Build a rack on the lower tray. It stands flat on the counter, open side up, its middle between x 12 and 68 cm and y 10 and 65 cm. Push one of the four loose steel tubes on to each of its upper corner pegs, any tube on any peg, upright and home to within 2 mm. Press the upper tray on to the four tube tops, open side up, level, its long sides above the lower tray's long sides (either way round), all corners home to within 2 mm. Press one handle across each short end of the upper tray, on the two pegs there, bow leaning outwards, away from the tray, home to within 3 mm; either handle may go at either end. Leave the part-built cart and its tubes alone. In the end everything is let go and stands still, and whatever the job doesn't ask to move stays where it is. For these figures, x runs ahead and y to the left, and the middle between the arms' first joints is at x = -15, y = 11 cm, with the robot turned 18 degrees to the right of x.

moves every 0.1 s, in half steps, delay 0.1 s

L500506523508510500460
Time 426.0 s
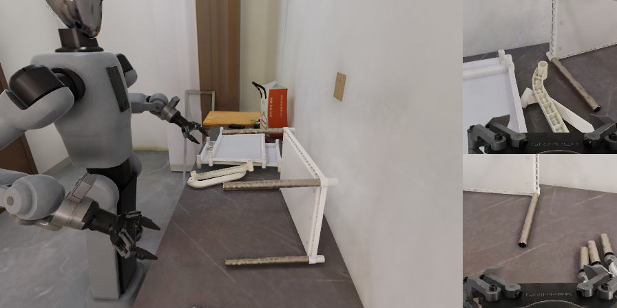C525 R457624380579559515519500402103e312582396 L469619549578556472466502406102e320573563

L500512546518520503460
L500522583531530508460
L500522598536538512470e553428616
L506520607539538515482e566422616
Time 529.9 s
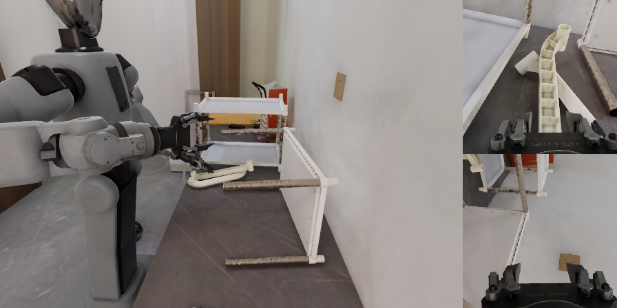C525 R490558411566515574503402517061e352547334 L479654537588548494503482402046e362569600

L523514500
L516514500
L515512498
L513510497
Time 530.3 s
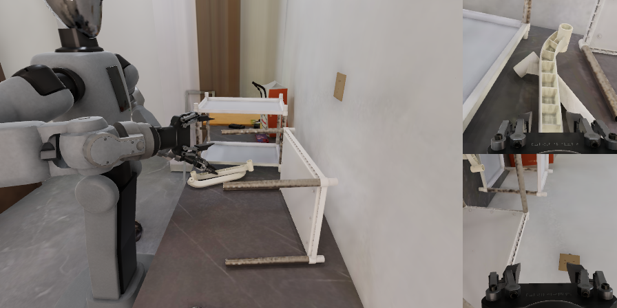C525 R490558411566515574503402517061e352547334 L484656537588548494503482402046e363573599

L511508499
L504506499
L504508499
L507508498
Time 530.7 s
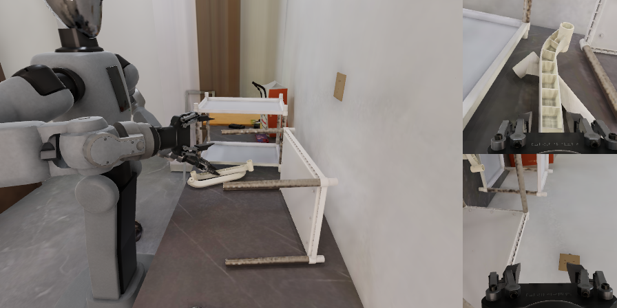C525 R490558411566515574503402517061e352547334 L486657537588548494503482402046e364575598

L509508498
L507506498
L502504499500500500460
L498504499500500500460
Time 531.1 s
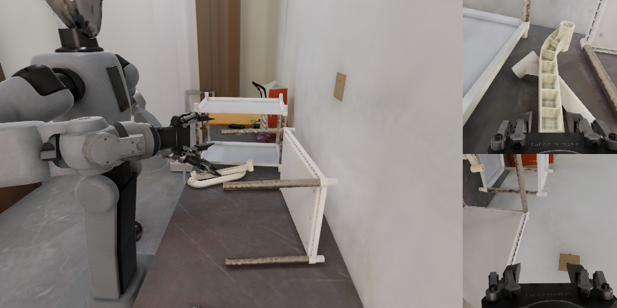C525 R490558411566515574503402517061e352547334 L488658536588548494503482402040e364577597

L498502499500500500466
L498502499500500500472
L498502499500500500472
L498502499500500500472
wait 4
R493508511511502505500 L498484499
R486518521522506512500 L500468500
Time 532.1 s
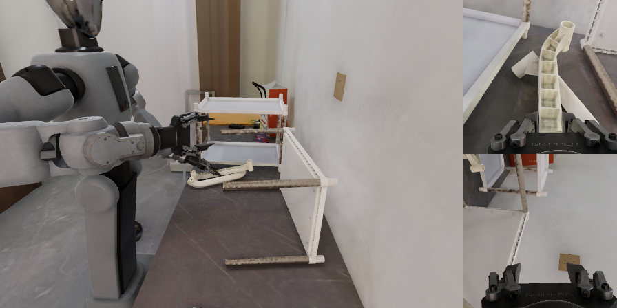C525 R490558412566514574504401516061e352547334 L487658536588548494503483402030e364576597

R476534535534508520500 L504438499
R471538544543508524500 L505418497
R472542548548504528500 L512396493502508486490
R475540547548502528500 L517384492503514474490e497438526
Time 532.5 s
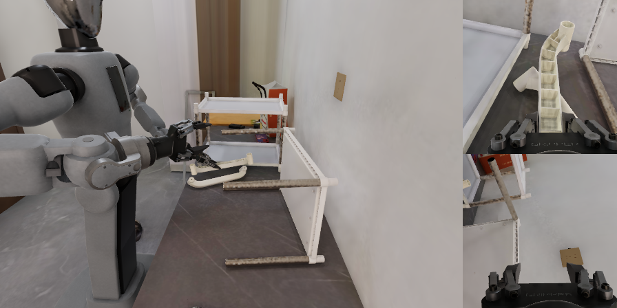C525 R486563418569504572517402489061e350547335 L488647537588547494502483401030e365569602

R482540551546498529500 L525382492504518470490e496442522
R485536554546496529500 L529384491504518470490
R488532557543494531500 L535382485507518469490
R490530558542492534500 L534386476508520471490
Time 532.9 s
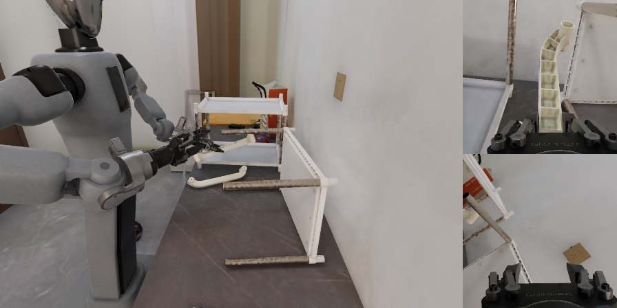C525 R483569428569492572536417457061e358541332 L493624536595528485488488402030e367557607

R493520562540488536500 L535386464509524474490
R493514564538486535500 L534388453511526474490e511476507
R494506567536484537500 L529392441515528475490e505486504
R495506569535484539500 L523398440518528478490
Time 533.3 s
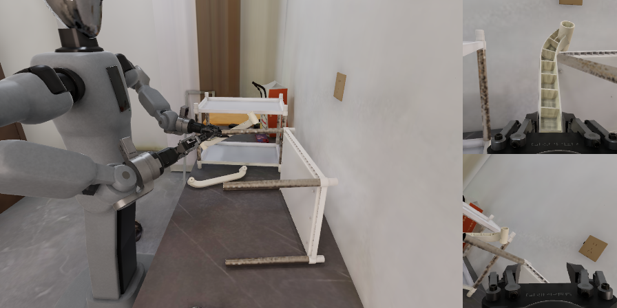C525 R483571439566487574557446439061e381532329 L499602528594512469469500405030e370549609

R499498572536482537500 L517396432522530481490
R502494577536480535500 L511396430523530484490
R506492576534480534500 L505392437528534483490
R508492577534478536500e575526523 L501392444532538482490
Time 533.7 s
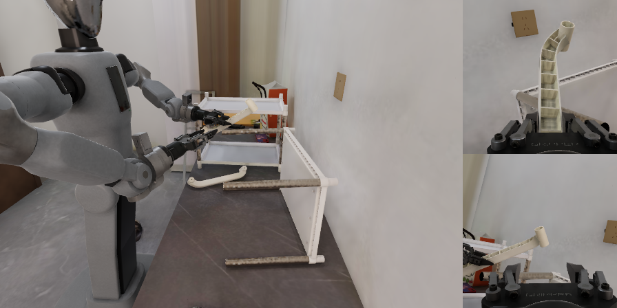C525 R484570454561484577575482436061e405526332 L502583515587508451450520416030e371547610

R510488577532478534500e548556515 L496410476531542479490
R516484571534480534500 L491428502529544479490
R515484575534478534500 L497456532524534480490
R517482575535478532500e567544535 L496468536520530481490
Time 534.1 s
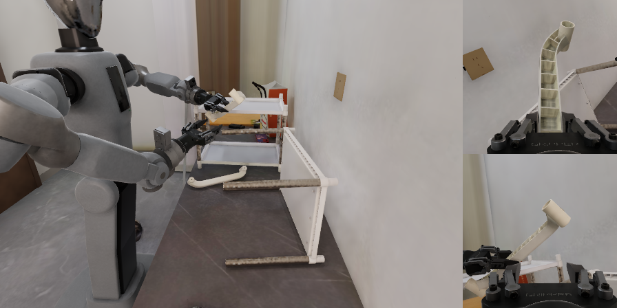C525 R486568469554480582584519449061e419533337 L500567510568511428431544442030e369547609

R521482574534478534500 L497484532514522487490
R521482574532476534500 L501486527511516491490
R519482565527478528500 L500492515506508493490
R520484555525482523500 L505492505
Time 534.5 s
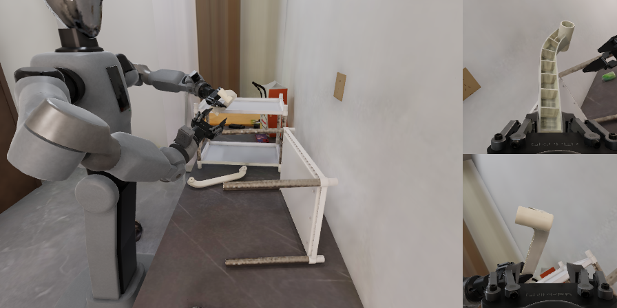C525 R490564484546472584582550472061e432541345 L498565515557514419427554458030e370548610

R518488540518488517500 L501494498
R514492531513492514500 L499494498
R506494514507496506500 L499494498
R501498504e511490507 L499496498
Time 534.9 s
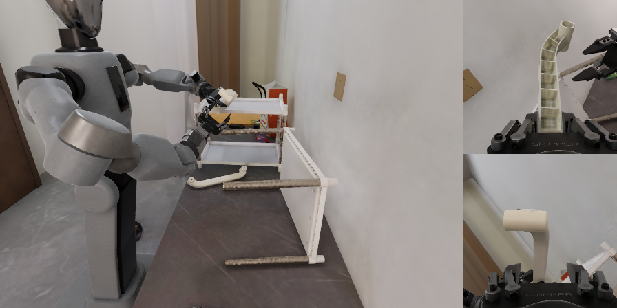C525 R493562492543468584576563485061e438546350 L499565516557513419428555458030e370548610

Re507488504 L499496498
L499494496
L499494496
L499494498
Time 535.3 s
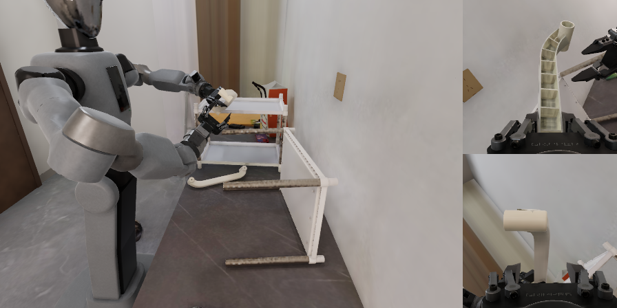C525 R493561492543467584576563486061e440545351 L499565516557513419428555458030e370548610

L499496498
L499496496
L499494496
L499494498
L499494496
L499494496
L499494496
L499494496
L499494496
L501496498
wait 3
R505496512
R512492524
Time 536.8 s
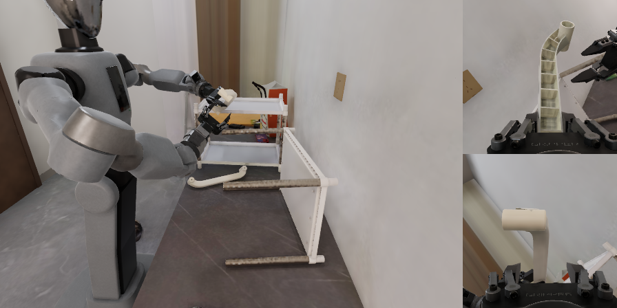C525 R494562492543467584576563485061e440545352 L499564516557513419428555458030e370548610

R520486539
R525482546
R524480548e541486540
R523480544e537484539
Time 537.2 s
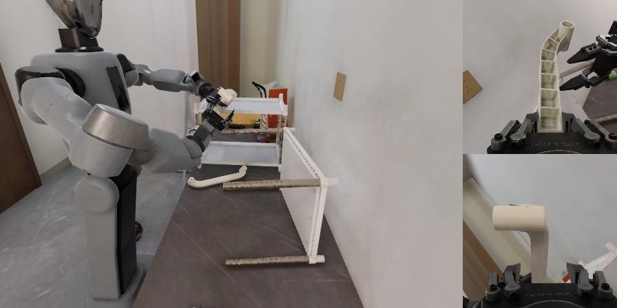C525 R497559500543467584576563486061e446545357 L499564516557513419428555458030e370548610

R517486536
R513490527
R510492517
R507494512
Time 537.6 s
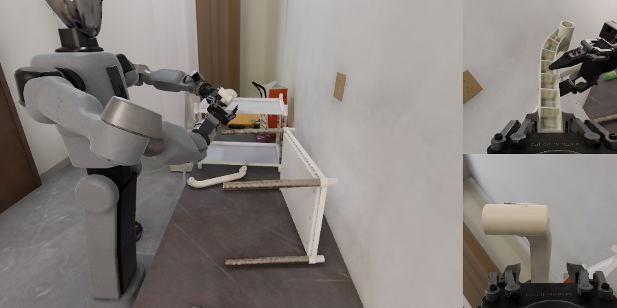C525 R501557507543467584577563486061e451543363 L499564516557513419428555458030e370548610

R505496505500500500460
R503496503500500500460
R502498501500500500460
R500498500500500500469
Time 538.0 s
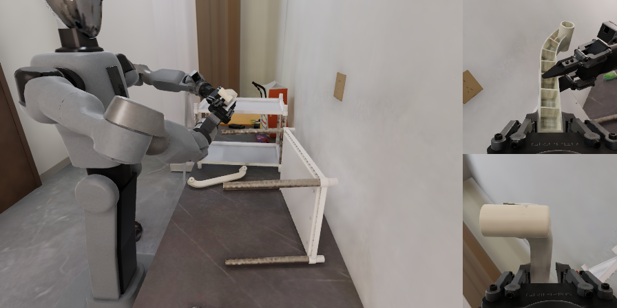C525 R501556508543467584577563486028e452543364 L499564516557513419428555458029e370548610

R502500499499500502476
R502500499499500502476
R502500499500500500476
hold
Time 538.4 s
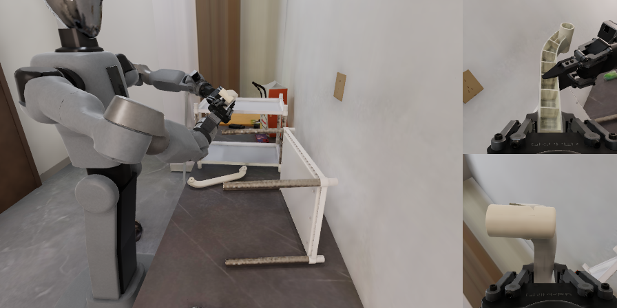C525 R501556508542467584577563486025e452543364 L499564516557513419428555458029e370548610

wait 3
L498500499500502500526
L498500499500502500526
L500500500500500500522
L503502503499498502507
L503502503
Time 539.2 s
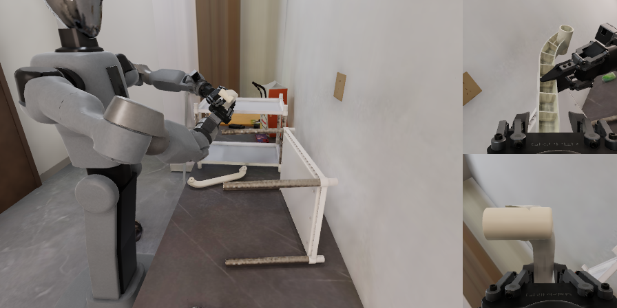C525 R502556508543467584577563486024e452543364 L498564516556513418428555459053e371547610

hold
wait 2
R499498504493500494490 L504502501501498502500
R498494506487500486490 L504502501502496507500
R495488509480500474490 L504498499505494514500
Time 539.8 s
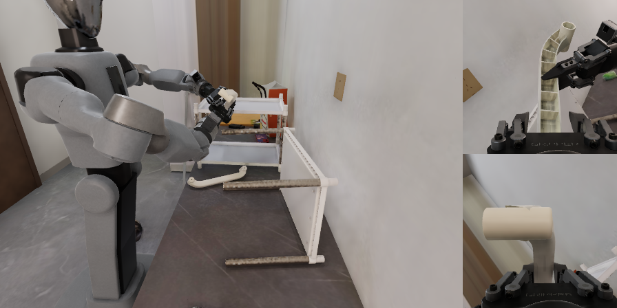C525 R502556508542469585578560484024e452541364 L499564516557514419427554458054e371547610

R494486513476500466490 L505498497506494516500
R494484515474502466490 L504494495508498515500
R494484515472502465490e497464495 L503496497510500515500
R489484518472500465490e492478490 L504494501513502512500
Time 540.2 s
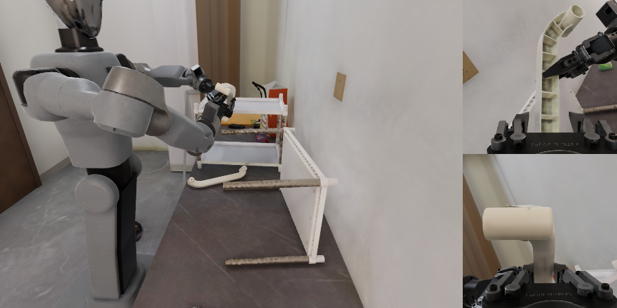C525 R500554511536476590589537474024e453530365 L500564516558525422422547458054e373547610

R496482513476502466490 L503494503514504510500
R489484518475500464490 L505494505517504507500
R486490521472500465490e498468501 L504494507519504505500
R483494522472500465490e496478499 L502494509522504504500
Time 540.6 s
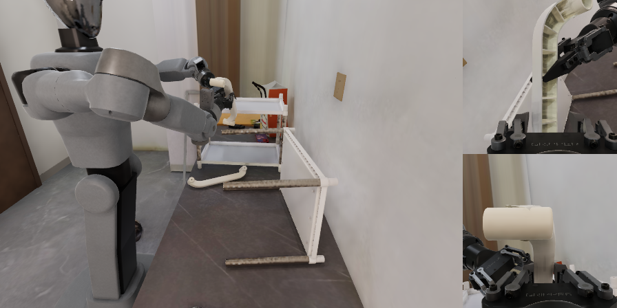C525 R499552514532486594595507469024e452523365 L500563516553538424418545465054e378544611

R486488519474502466490 L503494511523504500500
R487492517481500472490 L502494509519504499500
R486496515485498479490 L500496506515502498500
R494504507490500491490 L503498505509500498460
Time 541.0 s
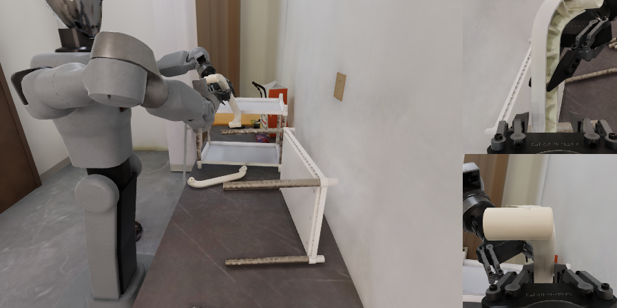C525 R496550518530495595593481469024e452517366 L500563518551549429417549475054e383542612

R497498503e500502500 L500500500502500501460
Re501508498 L500502500500500500460
L498502499500500500469
L498502499500500500469
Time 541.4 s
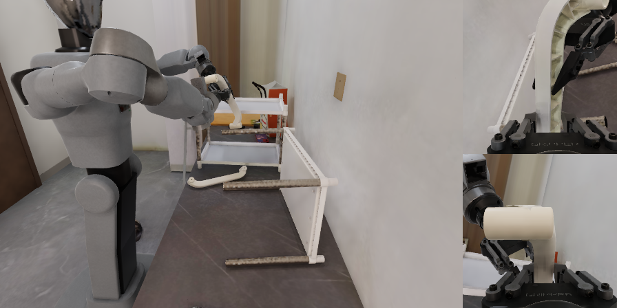C525 R495551518530497595593478470024e452516367 L500562518551551431417550475032e384542612

L500502500500502500469
hold
hold
hold
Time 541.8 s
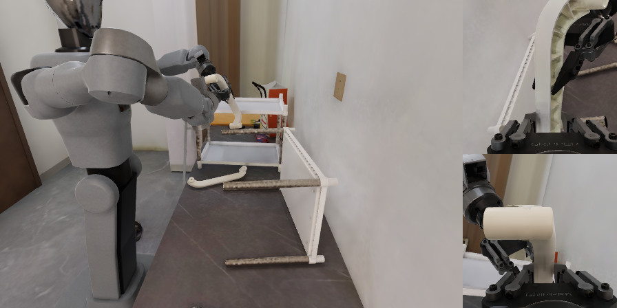C525 R495551519530497595593478470024e452516367 L500562518551551430417550476032e384542612

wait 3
R500500500500500500535
R500500500500500500535
R500500500500500500530
R500500500500500500512
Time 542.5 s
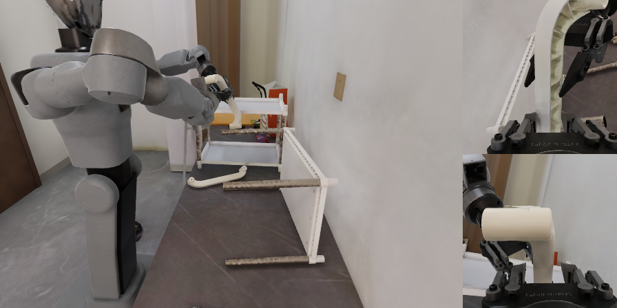C525 R496551518530497595593478470051e452516367 L500563518550551430417550476032e384542612

hold
hold
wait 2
R494500484
R490502468
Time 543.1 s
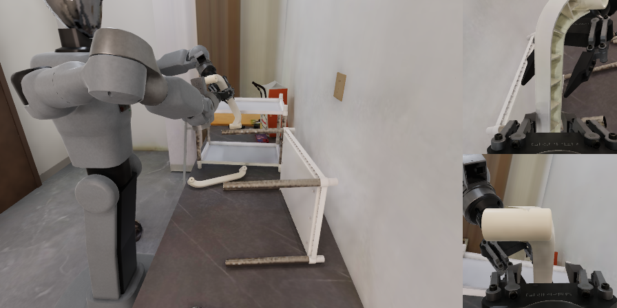C525 R495551518530496595593478470058e451516366 L500563518550551430417550476032e384542612

R483504450
R478504438
R484496421507506506500 L510484509501494488490
R495490414513512512500e433530428 L522468518501490475490
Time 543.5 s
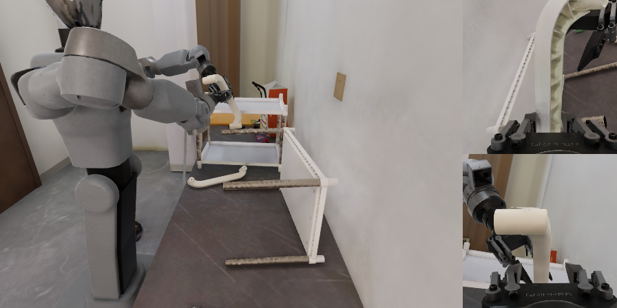C525 R493551507531496595593479469058e444517357 L501562518552550431418551475032e383542612

R510476411520518518500e430538431 L527448528500486461490
R524462413523524521500 L535436539501482451490
R534452416526524520500 L531438546502480449490
R534448420526522518500 L525446551503480451490
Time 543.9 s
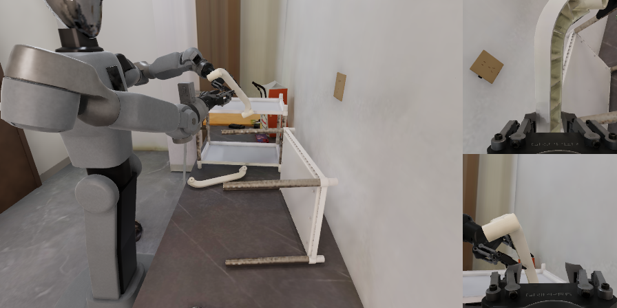C525 R497545489545487588589496454058e431522344 L509551527573532440441574467032e373548610

R531454432523518513500 L518462563503478451490
R526458443520516510500e459528474 L511474574505476454490
R520470458514512508500e468530481 L493496587503472457490
R513478466511508505500 L480504594503470457490
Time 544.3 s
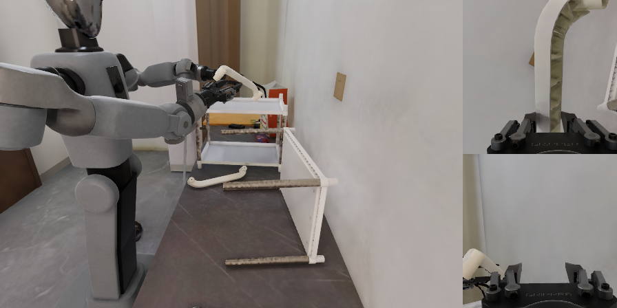C525 R504536476558478579582512443058e422526338 L513543543590503456479591463032e359556604

R507490483506504502500 L459516595502470461490
R501498496 L446516591503470466490
L435518586504472472490
L426514579503474474490
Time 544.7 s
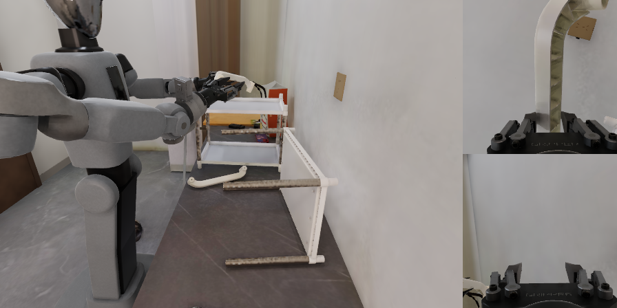C525 R505534472560476576580515442058e420528337 L504544563594477476514593467032e341564592

L420512580503472476490e425536411
Re497514497 L417512575502472478490e432532409
Re497514497 L414506570503474480490
L411508569503476482490
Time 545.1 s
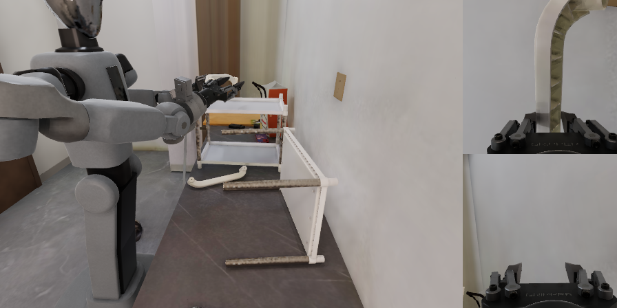C525 R505534473560476576580515442058e420529337 L487546578592460494537589475032e326570574

L409510568502476484490
L409514566504476487490
L408520562504476487490
L406528561504474485490
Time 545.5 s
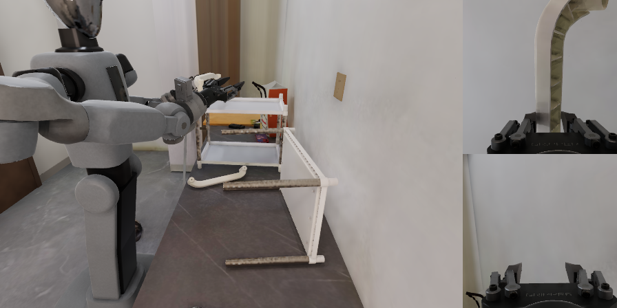C525 R505534472560476576580515442058e419529337 L467547592586449507552584486032e316571558

L436544543503480490490e487494473
L466554526500486494490e498490506
L487550509501494498490
L496542505
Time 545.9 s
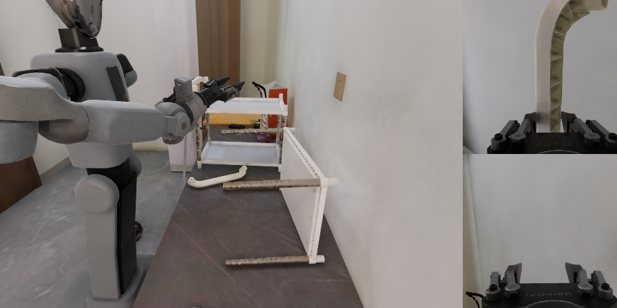C525 R505534472560476576580515442058e419529337 L455555599580443517559581495032e314570552

L501520502e503492519
L502508501e501486519
hold
hold
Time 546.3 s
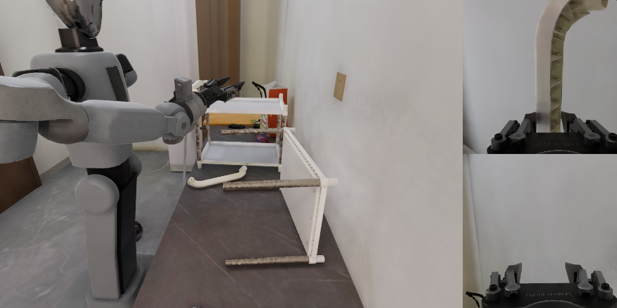C525 R505534472560476576580515442058e419529337 L455558599580443517559581495032e314570555

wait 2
L499504502
L501508504
L503510505e503484526
L504510501499502502490e504480532
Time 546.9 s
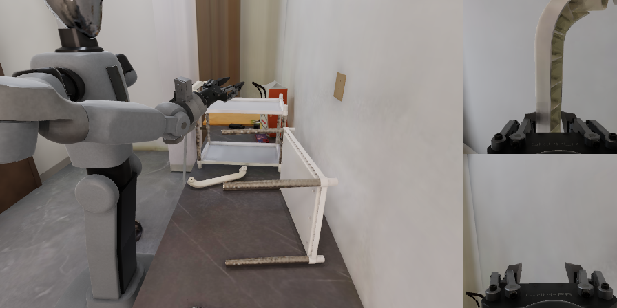C525 R505534472560476576580515442058e419529337 L455559600580443518559581495032e315570555

L502514499
L500512500
L502510499
L503510497e505490520
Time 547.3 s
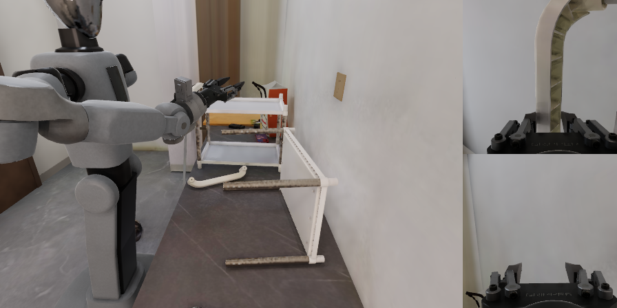C525 R505534472560476576580515442058e419529337 L456562600581444517558581494032e315568559

L503512497e504486522
L504516501501500504490
L503514503500500506490
L504512501500500506490
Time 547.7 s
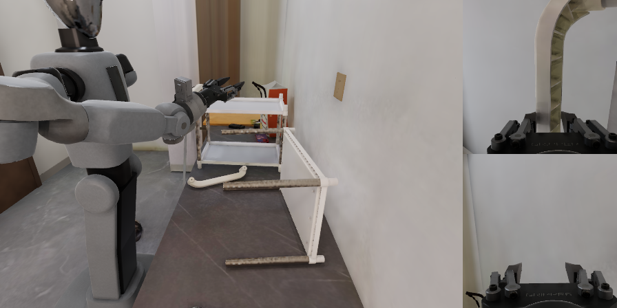C525 R505534472560476576580515442058e419529337 L456564600581444517557582494032e316566562

L502512501
L502512501
L502516501e505498512
L502514501e503494511
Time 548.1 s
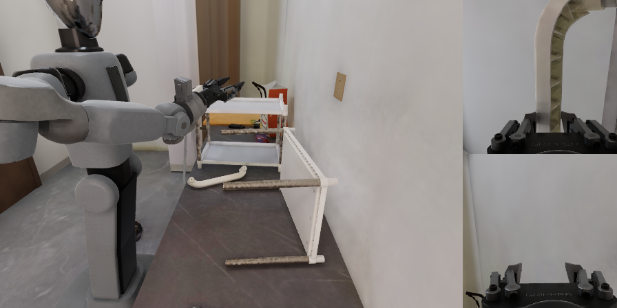C525 R505534472560476576580515442058e419529337 L456565600582445517556582494032e316566562

L502516501
L499518502
L502516501
L502512501
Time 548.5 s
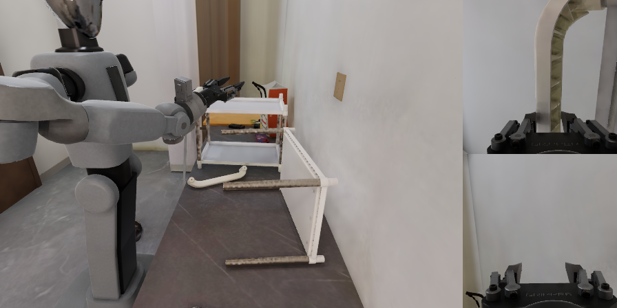C525 R505534472560476576580515442058e419529337 L456567600582445517556583495032e316566563

L502510501
L502510501
L502510501
L502510501
L502510501
L502510501
L502510501
L502510501
L504516501
L504522501
L503526503498500506490
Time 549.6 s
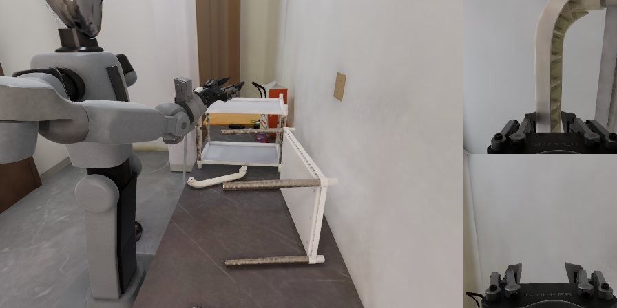C525 R505534472560476576580515442058e419529337 L456567600581444517557582495032e317566563

L503532503498500508490
L503536503497500510490
L505542504497500510490
L505546504497500512490
L505550504497500512490
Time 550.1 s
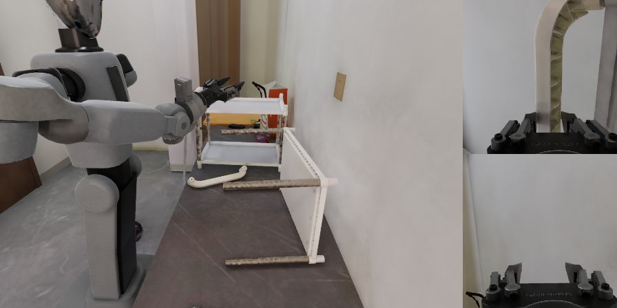C525 R505534472560476576580515442058e419529337 L456568600581444516558582495032e317567564

L505556505498500514490
L507560506498500514490
L505552505496498513490
L500500500500500500490
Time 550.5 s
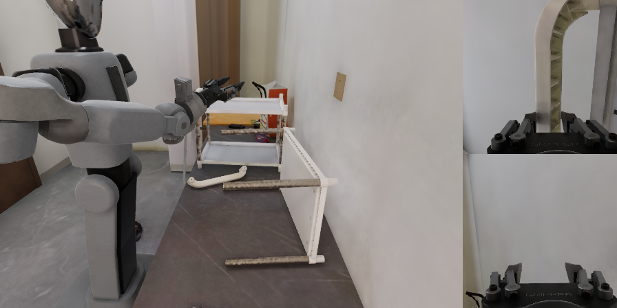C525 R505534472560476576580515442058e419529337 L456569600581444516557582495032e317567564

L500500500
L500496500
L500496500
hold
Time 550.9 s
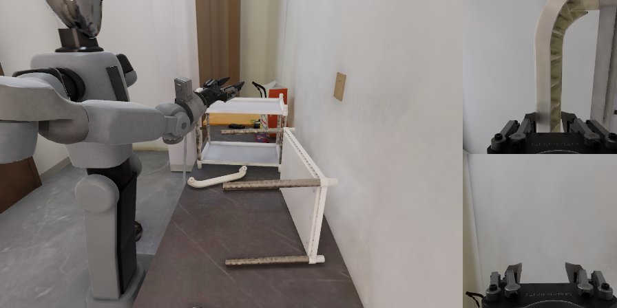C525 R505534472560476576580515442058e419529337 L456569600581444516557582495032e317567564

hold
hold
L500496500499500502517
L500496500499500502517
L485506496500500500515
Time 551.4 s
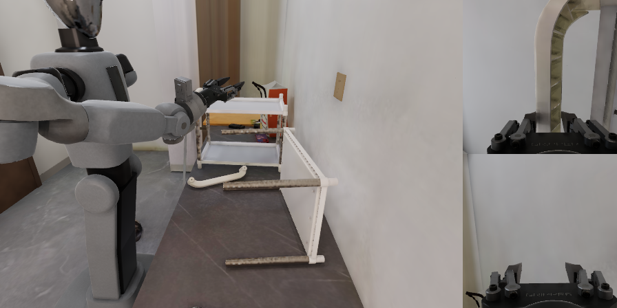C525 R505534472560476576580515442058e419529337 L456568600582445516556582495038e317566563

L471522494500500500505
L451544489
L437554487500502506500
L450576472503512528500e473432499
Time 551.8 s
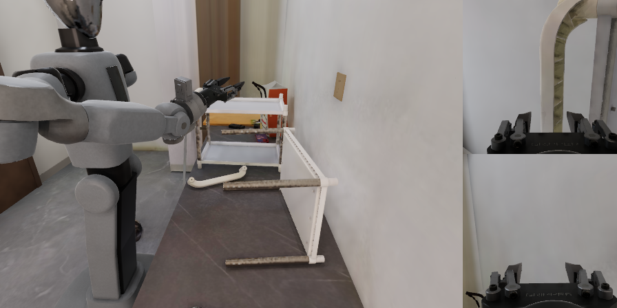C525 R505534472560476576580515442058e419529337 L448572598582444515557582495048e314563561

L467588456506520545500
L488596439507526550500
L503596428506528547500
L512592420507528543500
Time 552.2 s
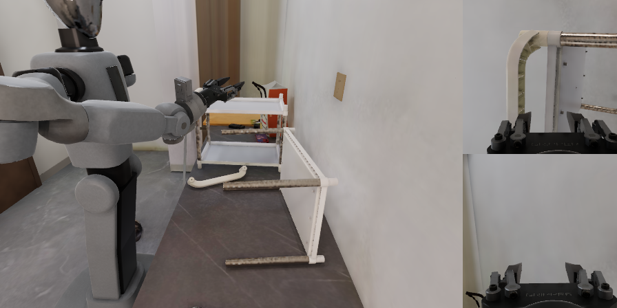C525 R505534472560476576580515442058e419529337 L443591588596471501529595492048e311548563

L512592420508526539500
L514590419509524536500
L515586417511524534500
L518582414513526535500
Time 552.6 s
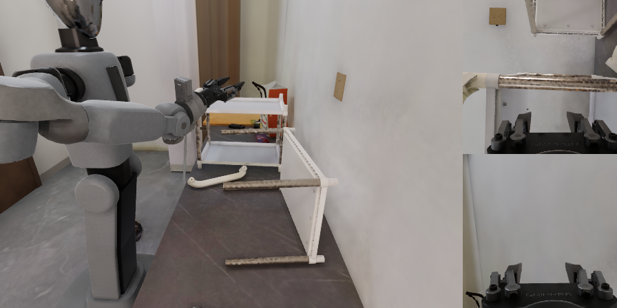C525 R505534472560476576580515442058e419529337 L446610572598500482499600496048e314540571

L520580414513528535500e519498530
L530576413517528536500e526508534
L543570419521528537500
L558556418527530537500
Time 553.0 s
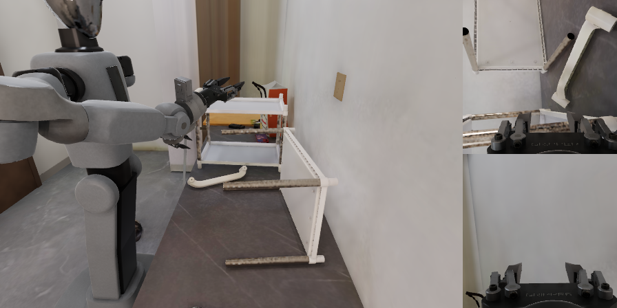C525 R505534472560476576580515442058e419529337 L450629555589531466471595511048e320540579

L567548423529530537500
L569534422532530534500e601538584
L569528424535530532500e633544589
L564512424538528529500
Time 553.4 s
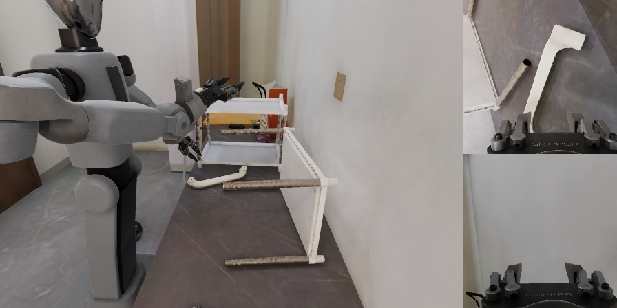C525 R505534472560476576580515442058e419529337 L462641541567563461450577539048e340543596

L557504429540528528500
L549486435540528528500
L545474448543528526500
L547476465544528527500
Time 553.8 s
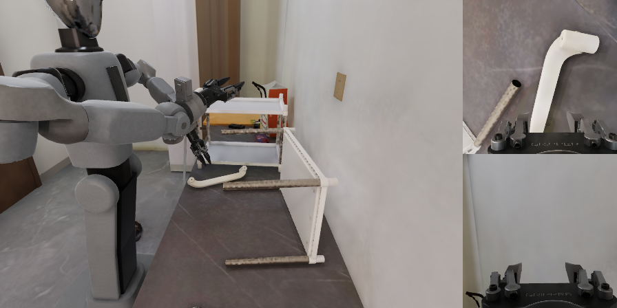C525 R505534472560476576580515442058e419529337 L473642528544585472445550567048e386539610

L550484485550530530500e776326395
L562508494545530531500e714392372
L561532496537526531500
L540552511522512518500
